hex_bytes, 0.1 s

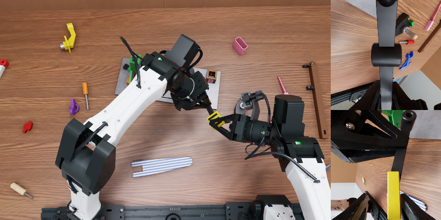R 142 726 211, -83 45 32, 51 84 16, 38. L 117 747 280, 63 77 -11, 73 -54 42, 11. Camera 912, 0 95 33, 100 0 0

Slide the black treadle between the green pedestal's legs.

8017FF82280C8057FD97D800800800800800800FFF
